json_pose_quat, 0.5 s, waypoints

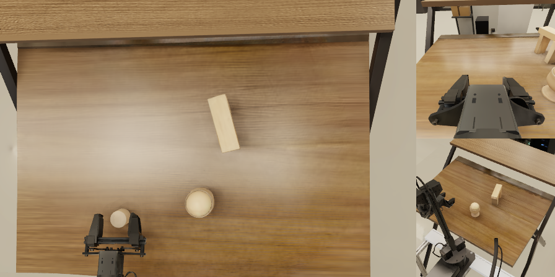R 228 206 65, 96 -1 -29, -2 -100 -2, 48. Camera 349 -10 786, 2 8 -100, -2 -100 -8
{"arm": {"position": [0.228, 0.206, 0.065], "rotation": [0.003, -0.801, 0.013, -0.598], "gripper": 0.048}}

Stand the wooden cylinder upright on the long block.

{"arm": {"position": [0.225, 0.213, 0.022], "rotation": [-0.008, -0.792, 0.009, -0.610], "gripper": 0.049}}
